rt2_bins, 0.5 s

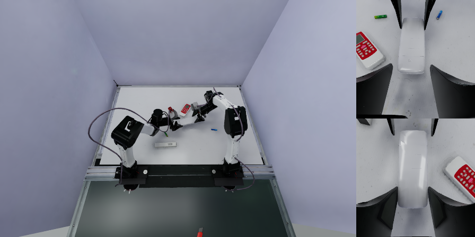R 357 -109 83, -21 78 -58, 96 28 3, 50. L 329 -7 87, 28 -94 -21, -96 -28 -1, 65. Camera -171 21 957, 52 -1 -85, -1 -100 1

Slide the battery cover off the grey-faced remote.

0 128 128 128 128 128 128 237 127 127 129 128 125 127 77
